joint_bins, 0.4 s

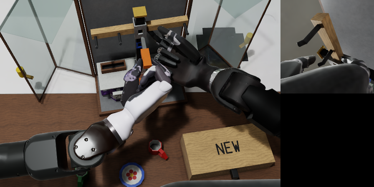R joints -61 -32 54 8 135 4 -26, 551 24 281, 53 55 65, 51 41 -76, 46, tips -26 84 165, -28 151 172, -36 102 114, -47 103 106, -63 105 95. L joints -59 39 -68 -28 125 -5 -28, 478 43 272, 99 15 9, 15 -98 -10, 15, tips 15 109 153, 13 153 151, 27 113 100, 43 111 100, 65 111 101. Camera 97 54 858, 46 0 -89, 1 -100 0

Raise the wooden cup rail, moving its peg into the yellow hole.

129 128 129 127 127 127 128 123 128 128 128 128 128 128 128 128 128 128 128 128 128 128 128 128 125 126 128 131 125 118 0 128 128 128 128 128 128 128 128 128 128 128 128 128 128 128
